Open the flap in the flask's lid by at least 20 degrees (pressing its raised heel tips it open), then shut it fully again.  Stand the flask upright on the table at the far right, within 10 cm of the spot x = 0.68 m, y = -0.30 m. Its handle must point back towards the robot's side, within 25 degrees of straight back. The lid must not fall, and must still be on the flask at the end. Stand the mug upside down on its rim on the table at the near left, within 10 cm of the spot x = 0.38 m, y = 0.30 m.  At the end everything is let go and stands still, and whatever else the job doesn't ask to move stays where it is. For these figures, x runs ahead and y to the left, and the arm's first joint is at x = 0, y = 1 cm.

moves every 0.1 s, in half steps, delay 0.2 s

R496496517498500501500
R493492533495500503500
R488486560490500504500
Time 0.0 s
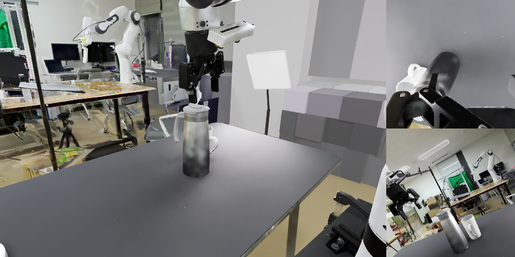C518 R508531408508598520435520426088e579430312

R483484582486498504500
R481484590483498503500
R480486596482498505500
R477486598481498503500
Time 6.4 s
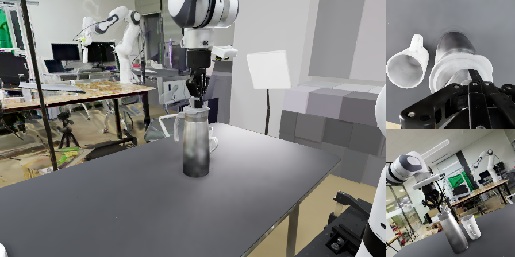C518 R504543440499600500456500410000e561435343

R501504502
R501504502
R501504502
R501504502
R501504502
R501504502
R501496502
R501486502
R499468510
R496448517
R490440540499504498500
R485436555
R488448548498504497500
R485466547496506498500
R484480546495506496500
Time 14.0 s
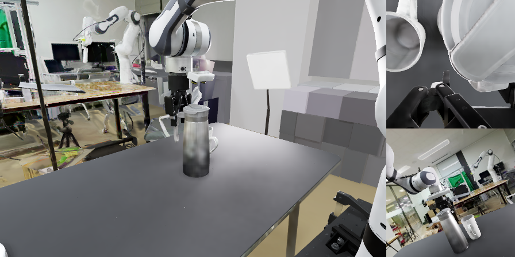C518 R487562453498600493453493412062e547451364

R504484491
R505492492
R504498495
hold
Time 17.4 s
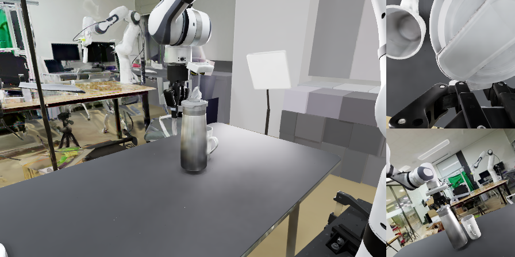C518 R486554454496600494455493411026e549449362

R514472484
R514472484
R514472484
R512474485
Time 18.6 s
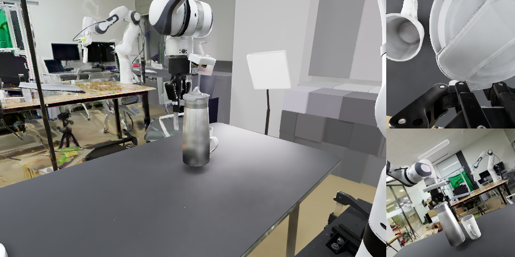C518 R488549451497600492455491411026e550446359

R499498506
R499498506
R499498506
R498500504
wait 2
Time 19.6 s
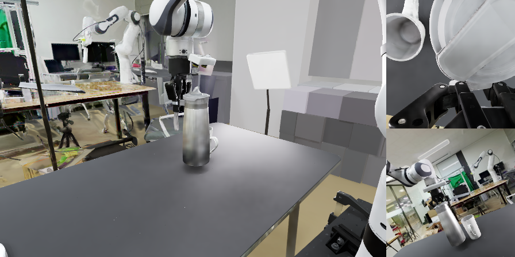C518 R488549452496600493454492411026e550446359

R511490498499506498490
R524478497501514497490
R553452495501528497490
R579430490500540496490
R599418487500548496490
R607414482497552495490
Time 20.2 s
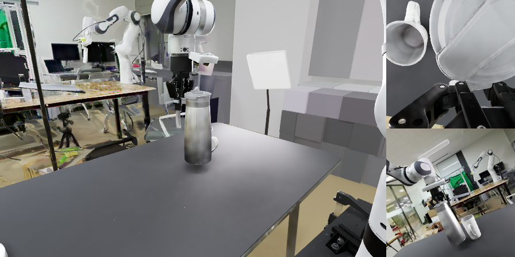C518 R490547453497600494447493416026e552445358

R605420479497552495490
R599428480494554494490
R592440484494554494490
R588446489495554496490
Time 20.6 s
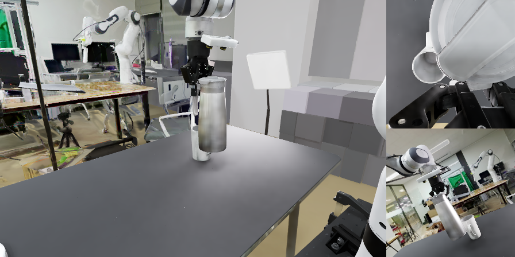C518 R505535453497600497426495433026e558439351

R582454495497554495490
R579458497497554495490
R575462500497554495490
R572466502495554496490
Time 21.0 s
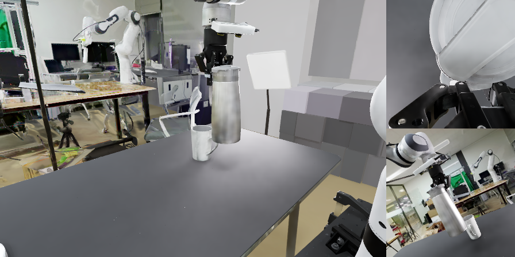C518 R518527454498600497410497457026e563436346

R569472504495554496490
R567476505496554498490
R564480507496552498490
R559484507496552498490
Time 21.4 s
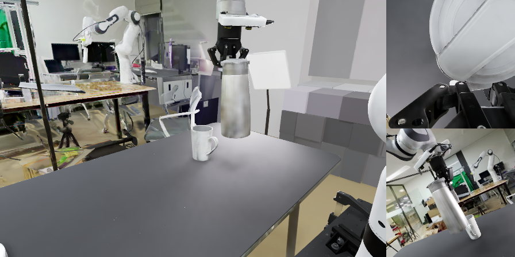C518 R529522455499600498401498484026e567435344

R558488509495554496490
R553490509495554496490
R550494511496554498490
R546496513496554498490
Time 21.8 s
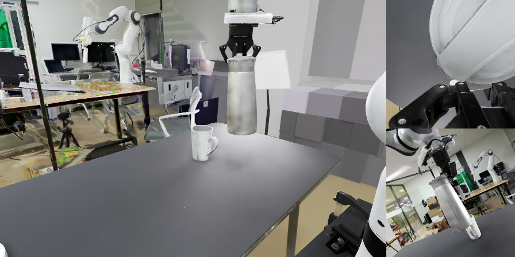C518 R539521458499600499401499512026e568434343

R543500515498554497490
R542504518498554497490
R537510521499554498490
R534516524499554498490
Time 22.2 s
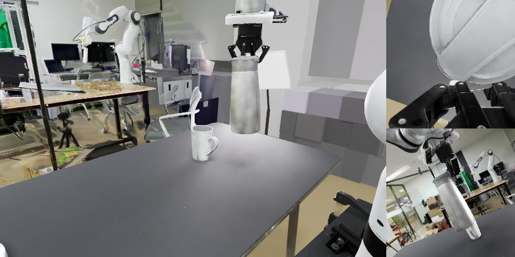C518 R546521460500600500408500540026e570434344

R530522528499554498490
R526526531501554497490
R523528533502554499490
R521528534502554499490
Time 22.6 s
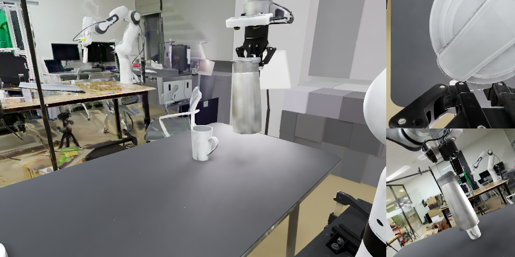C518 R552522462501600499423501564026e570435345

R519530530502554499490
R517532530502554499490
R512532530502554499490
R509534530503554501490
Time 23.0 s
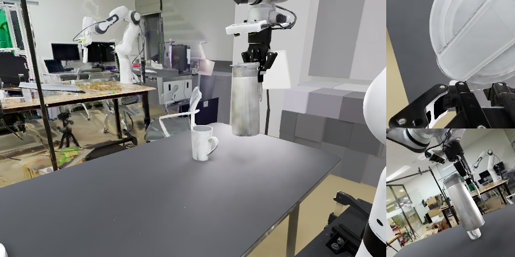C518 R556526464502600500444501583026e569436347

R507536529503554501490
R504536528503554501490
R498536527503554501490
R496536527504556502490
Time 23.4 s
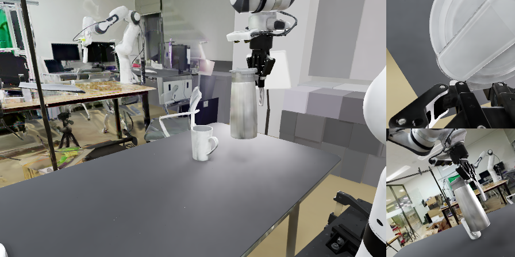C518 R559531467504600501470500595026e569437350

R491538527504556502490
R488538526504554502490
R483538525504554502490
R480538525505554504490
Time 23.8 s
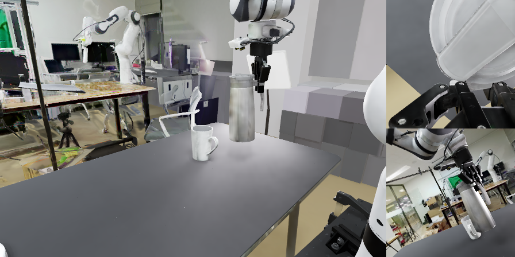C518 R560536469505600502498498600026e568438353

R478536526505556504490
R478536526505556504490
R477534524505556504490
R476534525505554504490
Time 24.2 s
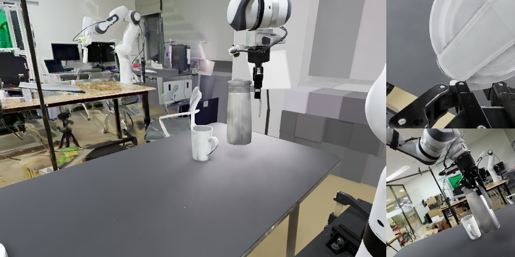C518 R559542471506600503526496597026e566440355

R474532526505554504490
R474530526505554504490
R474528526505556504490
R472524527506556506490
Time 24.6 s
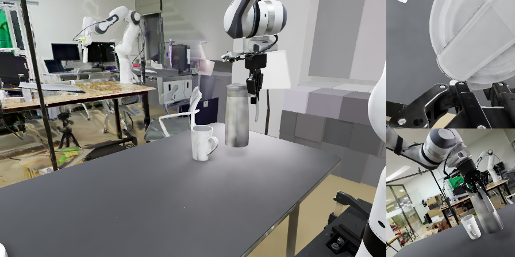C518 R557547473507600503552494585026e563441358

R473526529505548504490
R475526528505540504490
R481528526504526502490
R484528524504514502490
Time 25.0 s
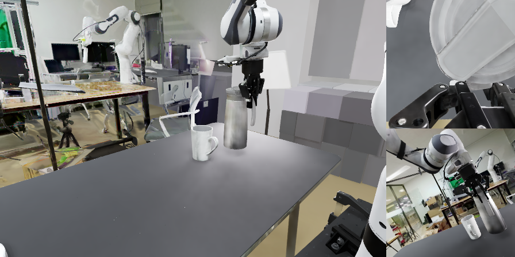C518 R555551474507600504573493568026e561443360

R486520523504506502490
R488518522
R487516517
R489512516
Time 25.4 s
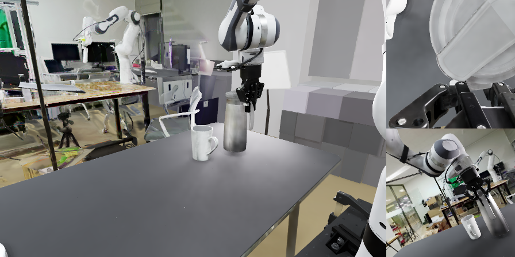C518 R554555475507600504578492562026e560444361

R488514515
R488518515
R487516513
R489516512
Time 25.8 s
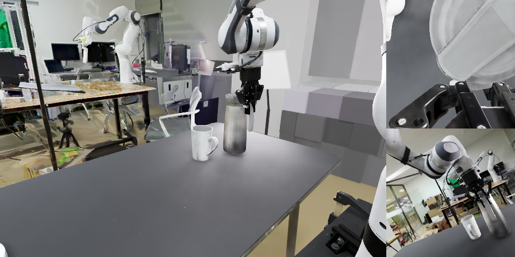C518 R554557475507600504578492562026e559445362

R489514512
R487510513
R487506513
R487504513
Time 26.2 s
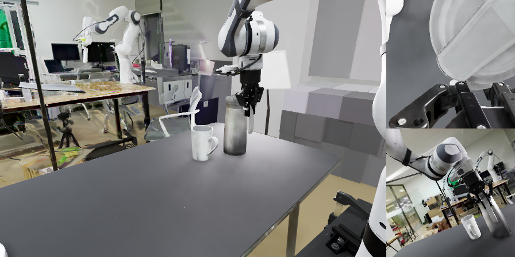C518 R555559475507600504578491562026e559446363

R487504513
R487504513
R490502511
R495502510
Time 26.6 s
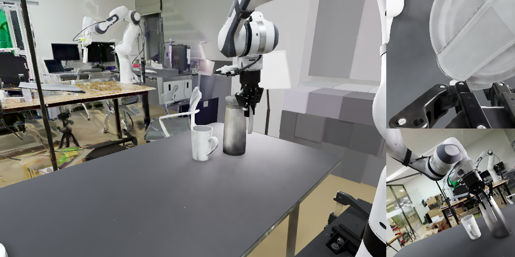C518 R554560475507600505579492561026e559446363

R496502509
R498502508
R502502506
R502500503
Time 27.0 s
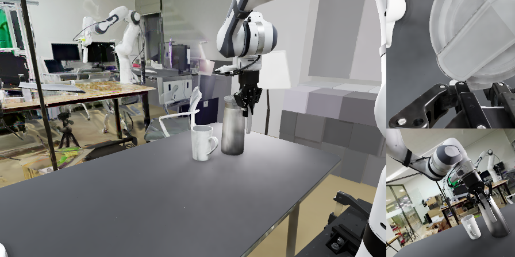C518 R553560476506600505579492561026e558446363

hold
hold
hold
hold
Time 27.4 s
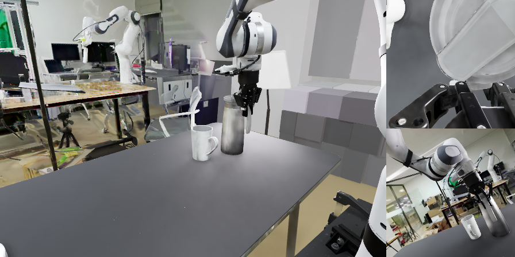C518 R553560477506600506578492562026e557447364

R501502497497500499536
R501502497497500499536
R501502497497500499536
R501504494497500499529
R502504492497500499520
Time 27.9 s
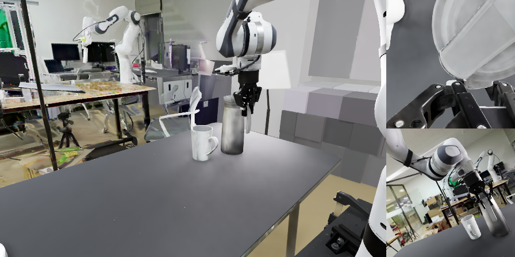C518 R553559478506600506578492562037e557447364

R503504493497500499511
R501502494
R502502496
hold
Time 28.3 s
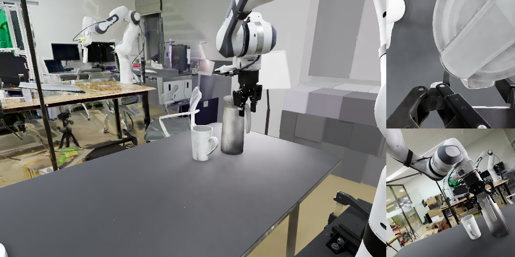C518 R553560477506600505578492562062e557447364

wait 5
R502484499
R502468499
R502430496
R503396493
R498376489502498499500
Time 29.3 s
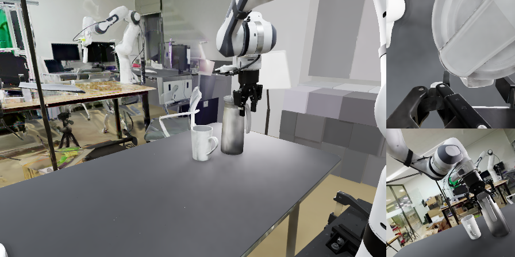C518 R553559477506600505578492562062e558447364

R491372486502494496500
R473398484505482490500
R458426482505472482500
R442456480507464477500
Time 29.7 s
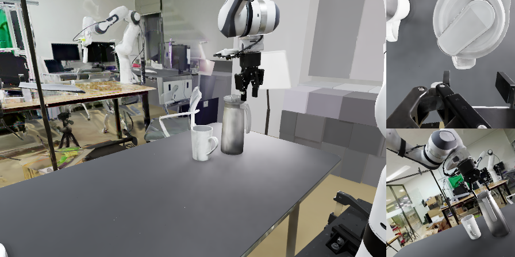C518 R553543477506600505576492564062e560443360

R435474480504458473500
R433486481504456473526
R433490481503454472526
R436494481503454472525
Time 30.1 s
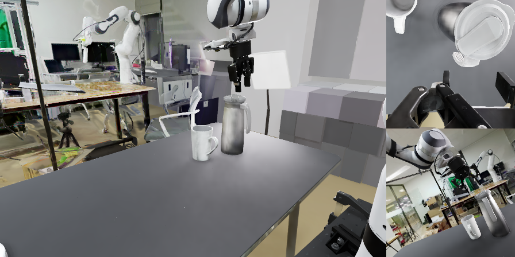C518 R545535476516598510562482576063e559441355

R438498480502454470515
R438506480500454469507
R438514480499454468500
R437524483497454469500
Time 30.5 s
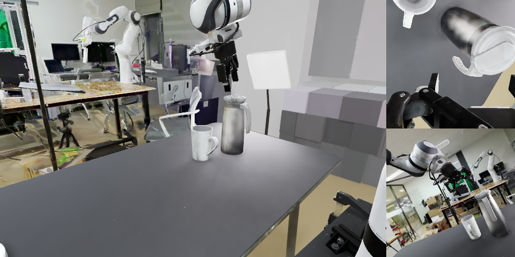C518 R536534474528595516540473588088e555441353

R437530486496456467500
R437536486495456465500
R434538490495456465500
R433544491494458464500
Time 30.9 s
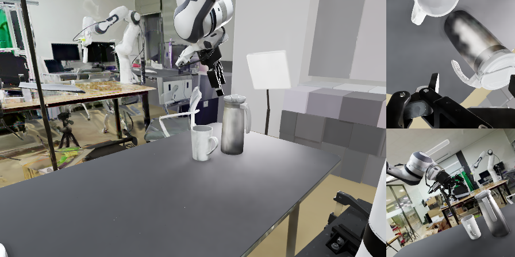C518 R526537472538590522514471595088e550443353

R430546495493458462500
R430552497490460461500
R429556500490460461500
R428564503490460461500
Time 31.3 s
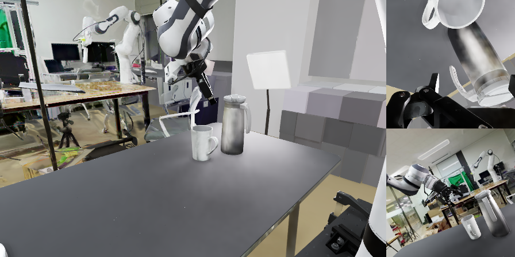C518 R518545469548583527489475596088e543447354

R431564503491464463500
R446550504493472471500
R451542505493476474500
R459534507493480478500
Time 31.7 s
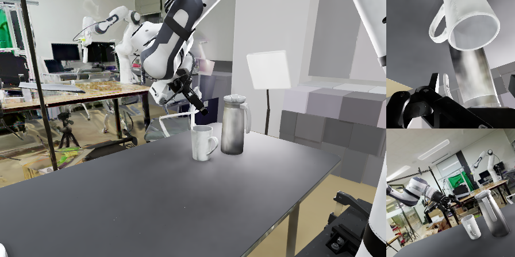C518 R509554467557576532467485593088e534454357

R461530506494482480500
R464526504497484483500
R467522504498486485500
R473514503498488489500
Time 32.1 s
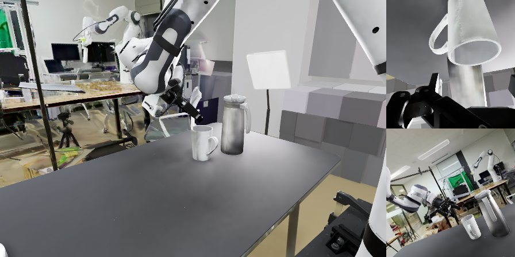C518 R504561467562571534458493590088e529460359

R476512503498490489500
R478510502499492491500
R477512501499492491500
R474514500499490491500
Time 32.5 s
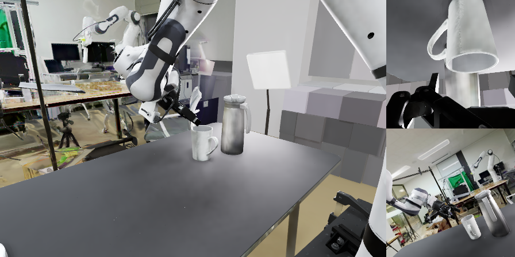C518 R502564467564568536454497589088e526464360

R474514500499490491500
R478508500500492493500
R481504500500494496500
R486500500501496497500
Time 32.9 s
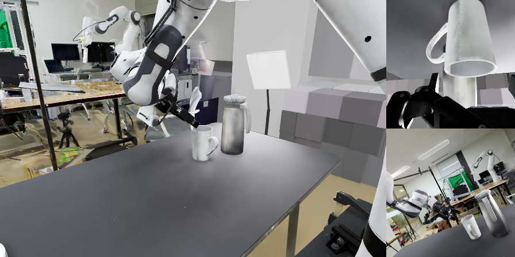C518 R500566467565567536452499587088e524465360

R487498501
R488498500
R488498500
R490498499
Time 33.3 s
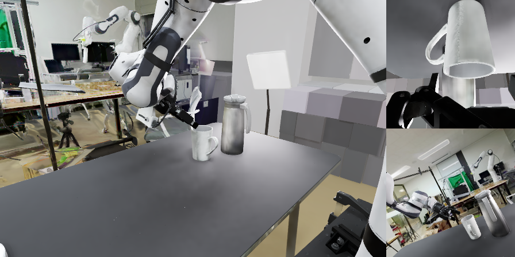C518 R500566467565566537451500587088e524466360

R492500498
R496500500
hold
hold
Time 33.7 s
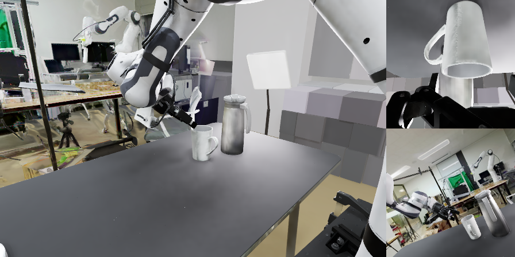C518 R498566467565566538450500587088e523467360

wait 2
R503504501503500493500
R503510501507500489500
R504524502514500477500
R505536504520500468500
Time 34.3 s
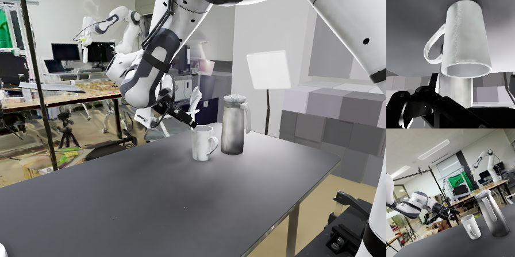C518 R498566467566565538449501586088e522468360

R504546507528502461500
R504550510531502459500
R501550513534500457500
R502546518534500457500
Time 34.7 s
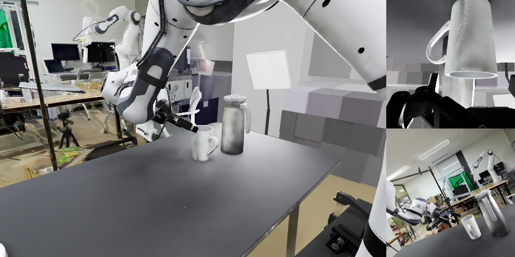C518 R500571466575551542449504586088e517475360

R507540522531500464500
R512536526528500470500
R522526531520500483500
R530518536514500491500
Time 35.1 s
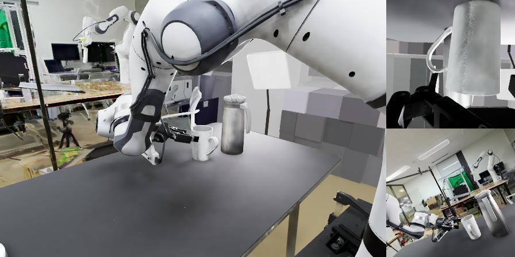C518 R502578466583528548450504586088e510491359

R534510535511500498500
R535506532508500502500
R530508528505500504500
R525512524504498507500
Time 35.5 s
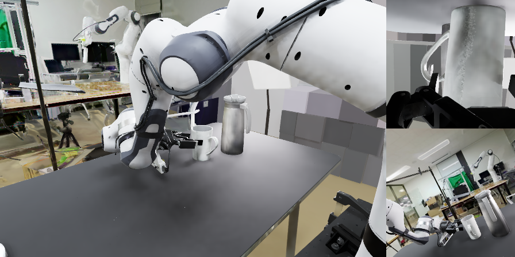C518 R506581470585518549450503586088e508499360

R521514522504498507500
R522514519504496507500
R522516519503496505500
R519514514502496506500
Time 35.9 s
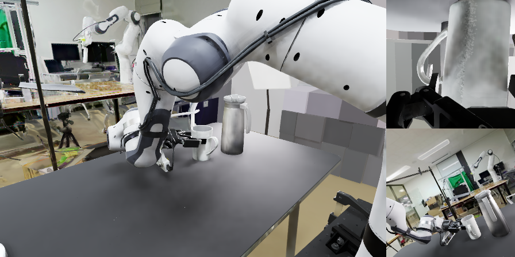C518 R509581472586517548451503587088e509500362

R520514513502498506500
R520514513502498506500
R516514511502498506500
R515514509502496506500
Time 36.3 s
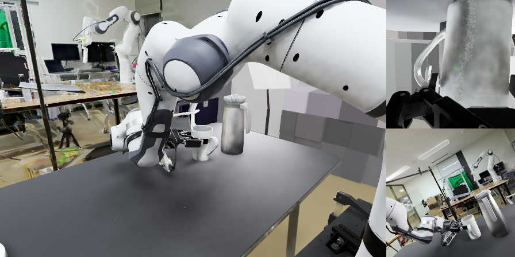C518 R511582474586517548451503587088e509500362

R511512507502496506500
R510512508502496506500
R510510508502496506500
R510510508502496506500
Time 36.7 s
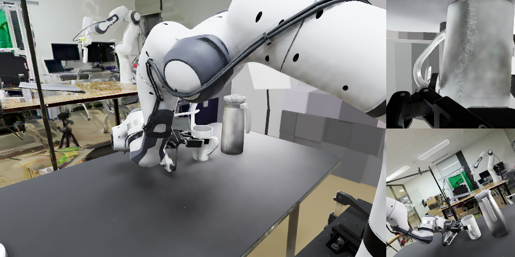C518 R511582474586517548451503587088e510500363

R510508505503498505500
R507502500
R503498498
R500496496
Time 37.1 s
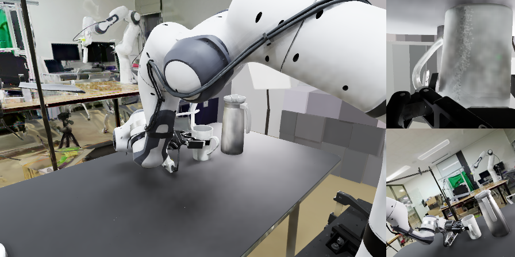C518 R512584476585518550449501586088e510500363

R500494496
R500496496
R498498497
R497498495
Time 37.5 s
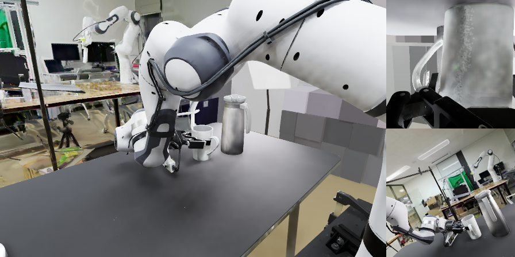C518 R513584476585519550449500586088e510499363

R497498495
R498498497
R498500497
hold
hold
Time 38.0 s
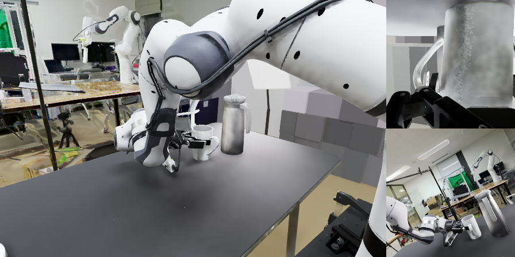C518 R513583475585519550449500586088e510498363

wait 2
R502500499500500500460
R502500499500500500460
R502500499500500500460
R502500499500502500460
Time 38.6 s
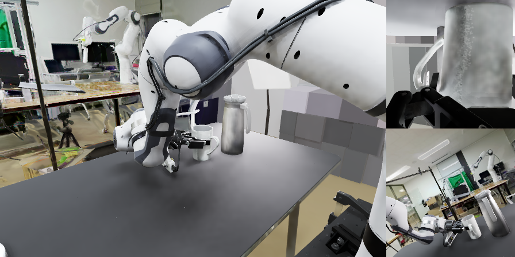C518 R512583475584519550449500586083e510498362

R502500499500502500460
R502500499500502500460
hold
hold
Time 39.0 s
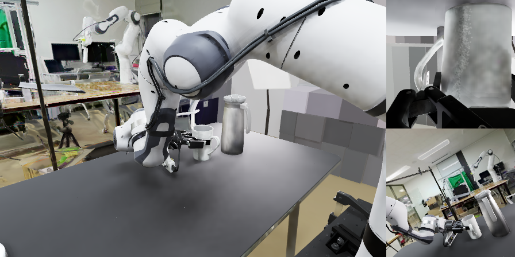C518 R512583475584519550449500586080e510498362

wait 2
R501490502
R501478502
R501454502
R501430502
R501424502
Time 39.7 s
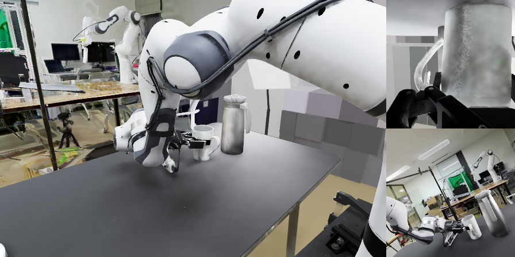C518 R512583475585519550449500586080e510498362

R501426502
R503444501
R503460501497496495490
R503472501497496492490
